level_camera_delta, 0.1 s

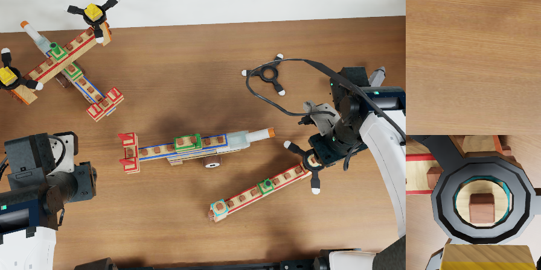R 268 721 230, -1 100 -4, 93 3 38, 31. L -263 685 174, -7 91 41, 99 0 16, 55. Camera 893, -1 93 36, 100 1 0

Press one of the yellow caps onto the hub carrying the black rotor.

R497504503505493500469 L500500500500500500501
